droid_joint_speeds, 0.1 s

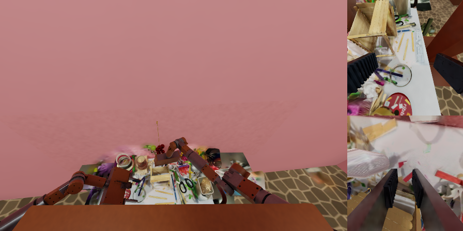R joints 140 -108 -130 -31 29 69 16, 469 66 25, 9 23 -97, 31 -93 -20, 22. L joints -81 -54 129 -126 -51 59 46, 271 199 136, 3 -71 -71, -100 -4 0, 88. Torso joints 90. Base. Camera 55 1 871, 75 -1 -66, -1 -100 1

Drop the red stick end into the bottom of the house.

[0.00, 0.01, 0.00, -0.02, 0.00, 0.10, 0.00, 0.56, 0.00, 0.00, 0.00, 0.00, 0.00, 0.00, 0.00, 0.00, 0.000, 0.000, 0.000, 0.00]
